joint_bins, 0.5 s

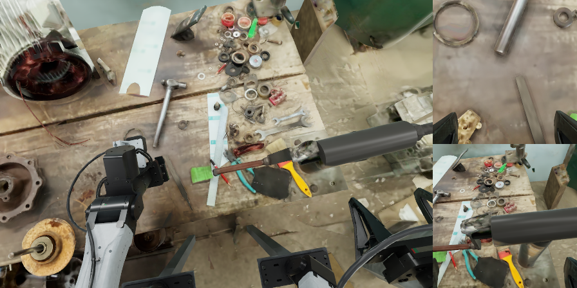R joints -43 58 102 -87 -35 -25, 189 -246 416, 83 0 -55, -2 -100 -3, 98. L joints -5 85 55 -31 1 -9, 356 169 100, 48 -5 -88, 4 -100 8, 75. Camera 235 -4 757, 22 -4 -97, -16 -99 0

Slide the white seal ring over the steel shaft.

128 128 128 128 128 128 255 75 200 202 132 110 113 198
